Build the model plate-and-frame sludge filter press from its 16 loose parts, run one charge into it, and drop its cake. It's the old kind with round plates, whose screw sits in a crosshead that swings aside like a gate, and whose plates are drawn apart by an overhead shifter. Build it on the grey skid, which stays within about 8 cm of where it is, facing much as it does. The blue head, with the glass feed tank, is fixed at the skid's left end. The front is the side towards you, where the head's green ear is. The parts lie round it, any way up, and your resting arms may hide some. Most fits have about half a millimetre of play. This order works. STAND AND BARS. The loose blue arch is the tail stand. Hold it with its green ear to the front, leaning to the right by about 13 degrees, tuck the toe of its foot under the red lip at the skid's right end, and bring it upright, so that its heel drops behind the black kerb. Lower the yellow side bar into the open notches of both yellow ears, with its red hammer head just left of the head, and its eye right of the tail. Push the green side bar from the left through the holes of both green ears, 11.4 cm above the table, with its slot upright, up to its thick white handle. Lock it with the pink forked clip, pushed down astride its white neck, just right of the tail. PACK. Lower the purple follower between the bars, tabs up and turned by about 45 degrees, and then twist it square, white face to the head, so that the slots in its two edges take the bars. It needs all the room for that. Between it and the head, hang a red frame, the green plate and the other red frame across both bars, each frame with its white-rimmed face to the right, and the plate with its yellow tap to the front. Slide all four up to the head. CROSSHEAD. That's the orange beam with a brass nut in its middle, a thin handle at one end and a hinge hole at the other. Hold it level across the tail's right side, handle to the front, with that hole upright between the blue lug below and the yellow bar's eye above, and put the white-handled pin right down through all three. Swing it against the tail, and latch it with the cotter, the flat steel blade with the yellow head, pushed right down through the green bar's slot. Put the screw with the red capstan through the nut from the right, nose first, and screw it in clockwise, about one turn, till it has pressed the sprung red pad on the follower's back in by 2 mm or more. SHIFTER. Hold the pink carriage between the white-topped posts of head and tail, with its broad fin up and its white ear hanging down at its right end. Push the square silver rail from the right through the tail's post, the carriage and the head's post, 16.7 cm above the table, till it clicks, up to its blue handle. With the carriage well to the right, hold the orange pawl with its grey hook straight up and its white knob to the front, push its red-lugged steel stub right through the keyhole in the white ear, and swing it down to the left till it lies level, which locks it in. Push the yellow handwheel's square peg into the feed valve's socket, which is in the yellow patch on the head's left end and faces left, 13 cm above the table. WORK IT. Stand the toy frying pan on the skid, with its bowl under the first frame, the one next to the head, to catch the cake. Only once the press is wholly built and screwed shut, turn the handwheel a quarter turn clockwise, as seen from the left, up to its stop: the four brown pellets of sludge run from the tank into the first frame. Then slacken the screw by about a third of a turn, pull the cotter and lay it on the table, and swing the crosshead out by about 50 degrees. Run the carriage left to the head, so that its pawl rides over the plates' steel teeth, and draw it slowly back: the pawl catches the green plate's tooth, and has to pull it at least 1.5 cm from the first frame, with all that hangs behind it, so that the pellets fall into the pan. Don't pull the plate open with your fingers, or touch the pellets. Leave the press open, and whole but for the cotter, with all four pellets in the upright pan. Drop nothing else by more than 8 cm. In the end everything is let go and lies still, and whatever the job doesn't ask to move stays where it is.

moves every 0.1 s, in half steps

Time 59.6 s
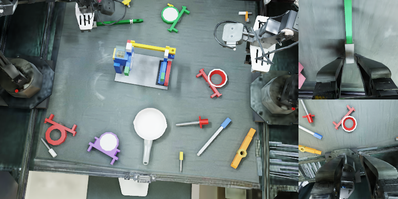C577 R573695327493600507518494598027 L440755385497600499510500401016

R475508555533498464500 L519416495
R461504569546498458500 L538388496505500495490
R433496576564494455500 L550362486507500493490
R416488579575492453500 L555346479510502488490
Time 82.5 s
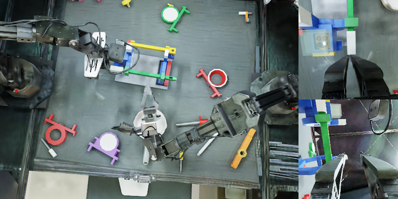C577 R499717312483474595498404473027 L467730331532594492485497401000

L517492493
L515494493
L513494494
L513494492
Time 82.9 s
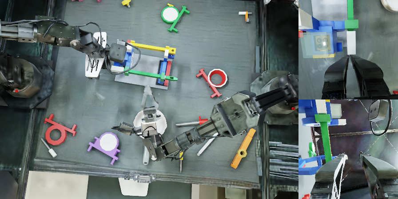C577 R499717312483474595498404473027 L467730331533594492485497401000

L511492494
L511494494
L507496495
L506498497
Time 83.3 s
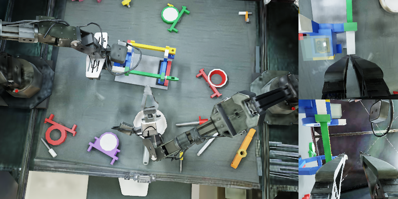C577 R499717312483474595498404473027 L468730331533594492484498401000

L504498497
L500500500
L500500500
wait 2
L484484503500500500534
L468470505500500500534
L454444518502500502524
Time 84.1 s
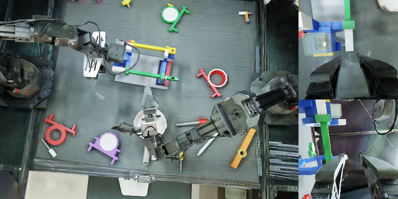C577 R499717312483474595498404473027 L466727330533594492483497401031

L448426531505502503506
L475440581516508512500
L502462625525516518500
L515488652527518526500
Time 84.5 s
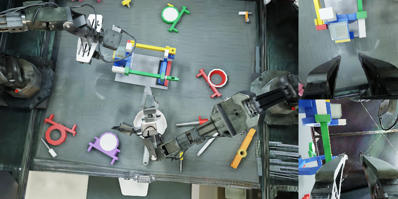C577 R499717312483474595498404473027 L463718340528596497476504403034

L514502656525518528500
L504512657521518531500
L497516657517518532500
L483524657514514534500
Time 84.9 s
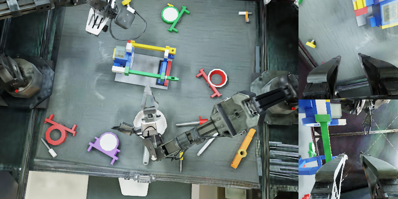C577 R499717312483474595498404473027 L466720370509599509459512410034

L475524656513514532500
L462530652509514533500
L453532648506514534500
L447534632503510530500
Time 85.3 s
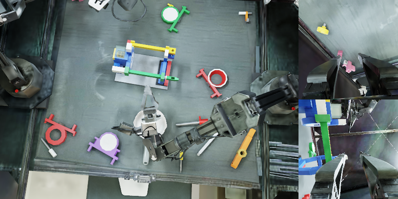C577 R499717312483474595498404473027 L462726395491599514447508416034

L444534615502508526500
L450534589501506520500
L451534571499504518500
L461532547500502510500
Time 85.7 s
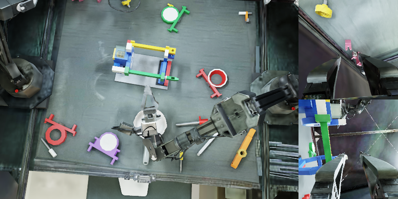C577 R499717312483474595498404473027 L456733409482597515442502418034

L470532527
L478516514
L476508504
L478502502
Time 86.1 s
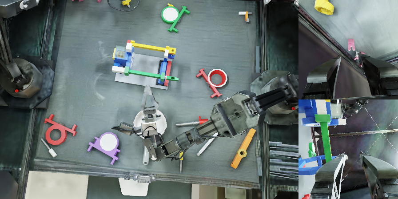C577 R499717312483474595498404473027 L455736412481597516441502419034

L476500500499496504500
L478500500497498505500
L478500502
L482500501
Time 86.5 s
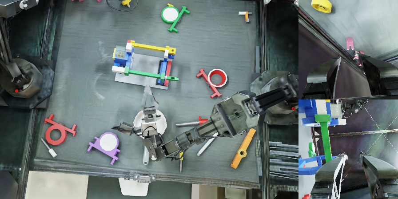C577 R499717312483474595498404473027 L453737412480597515442501419034

L488498500
L496496501
hold
L500496502
L502496500
hold
L500496500
hold
L502496500
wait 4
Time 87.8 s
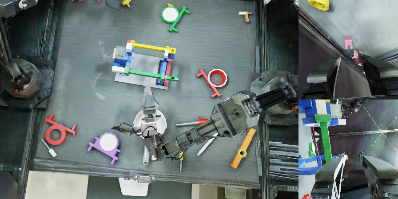C577 R499717312483474595498404473027 L452737412479597515442500418034

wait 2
L496514503
L496528503
L491540506502498500500
L489544508
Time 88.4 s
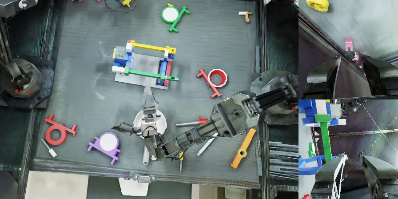C577 R499717312483474595498404473027 L452740413481597516442502419034

L487546508
L489538506
L488536504
L490536504
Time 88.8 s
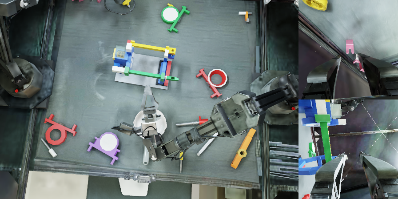C577 R499717312483474595498404473027 L451743414481597517442503419034

L490536504
L490536504
L490532502497498505500
L492532499
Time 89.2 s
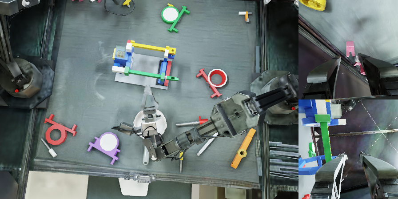C577 R499717312483474595498404473027 L451746414481597517442502419034

L490532502
L492528501
L492524499
L494520499
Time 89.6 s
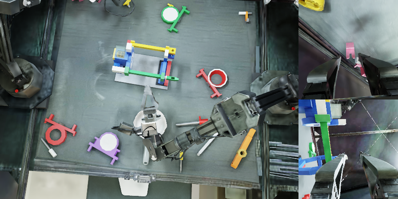C577 R499717312483474595498404473027 L450747414480597517441502419034

L492518499
L494518499
L492518501
L496514499
L498508500
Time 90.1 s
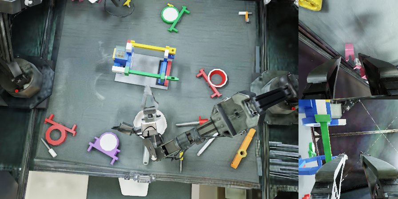C577 R499717312483474595498404473027 L450749414479597516442501418034

hold
hold
hold
hold
hold
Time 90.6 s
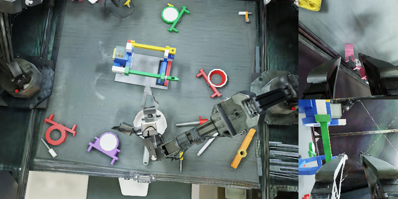C577 R499717312483474595498404473027 L450750414479597515442500418034

L500500500500500500466
L500500500500500500466
L500500500500500500480
L500500500500500500483
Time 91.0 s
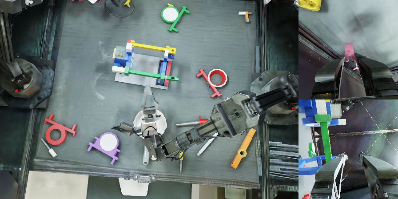C577 R499717312483474595498404473027 L450750414479597515442500418018

L500500498500500500483
L500500500500500500483
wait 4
R504490510488504502500 L502474500
R509478519476508504500 L504450497
R515462528459512509500 L523414490
R520452533446514515500 L544382487505502495490
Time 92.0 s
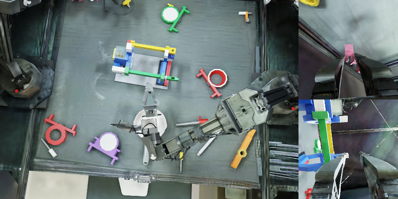C577 R501713314487490599500401490027 L449744413476596513444498417018

R526448532432512519500 L566368459504500489490
R529446530423512523500 L582362434503498483490
R531444513419506526500 L594378405497490470490
R531446503419502526500 L599394386493484461490
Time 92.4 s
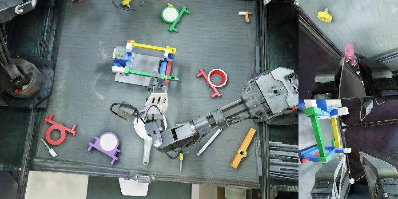C577 R505703317490534594515407535027 L461725401485598511449501414018

R528442485420498529500 L598414372486478454490
R526442475420496533500 L597424366484476450490
R522432464423492537500 L590434357475474449490
R521430456425488537500 L583438354471472450490
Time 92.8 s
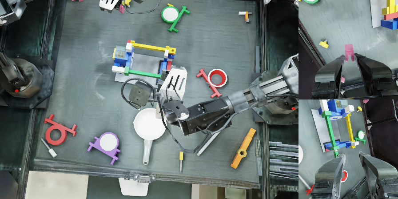C577 R511691311476570567529439574027 L477715379511599499467503405018

R518430452433486535500 L574436350466468453490
R515434455441486534500 L570434347460466454490
R502454465452488530500 L559430344452464457490
R494474475461490525500 L553426343446462458490
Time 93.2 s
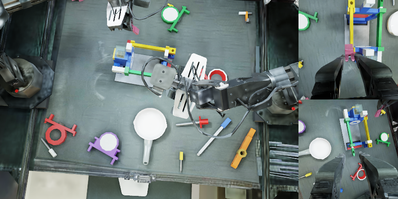C577 R513679304456581538532474591027 L488705354538590481491483402018

R485506494476494514500 L543420345439458461490
R479528506489496506500 L536416348434456466490
R483530509 L525414356428458471490
R488522504 L518414365425460476490
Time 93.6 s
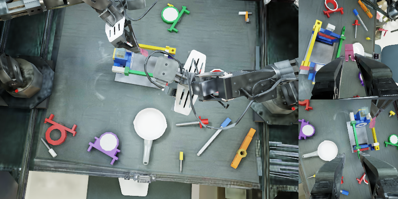C577 R512680304451581531532483593027 L494692330562569463512444418018

R490514502 L509420381422462482490
R492514501 L502424392421462487490
R490512502 L504444412426466492490
R492514503 L505460430432472495490
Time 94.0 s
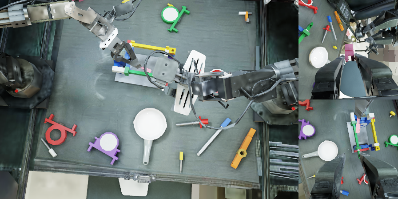C577 R512680304451581531531483594027 L495682314576545453524413457018

R492514501 L519498454453482498490
R494508501 L532526470469488499490
R496506501 L536540484486494500490
L531544489
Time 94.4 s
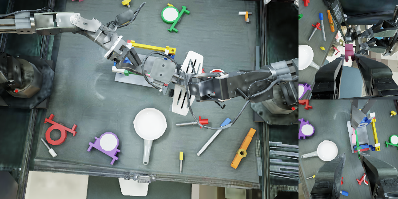C577 R511682304452582531531483594027 L499685310580536453527407475019

L519526493
L509514490
L504506489
L502504489
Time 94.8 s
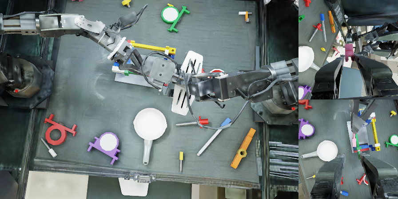C577 R511682304452582531531483594027 L501687310581536453527407477019

L503504491
L502504489
L502502489
L501502496
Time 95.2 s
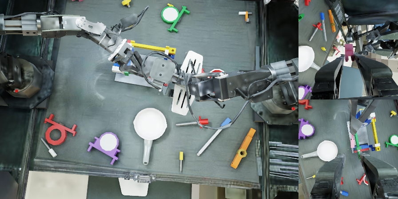C577 R511682304452582531531483594027 L501688310580536452527407476019

hold
hold
hold
R497510505
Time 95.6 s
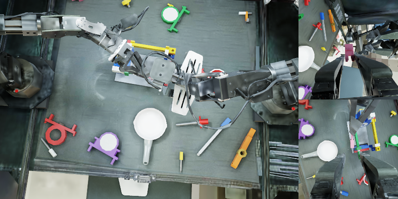C577 R511682304452582531531483594027 L501688309580536452527407475019

R489522508496500503500
R486534512
R484536515
R487534510
